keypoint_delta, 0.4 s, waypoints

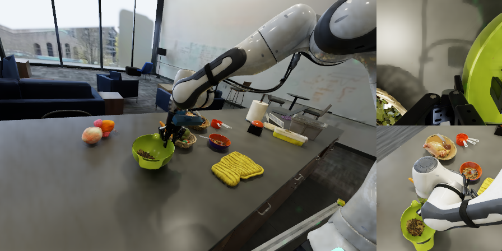R -9 393 593, -6 100 -7, -82 -8 -56, 36. Camera 476, 9 42 90, 98 -21 0

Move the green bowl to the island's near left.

R501499501494500499502500505
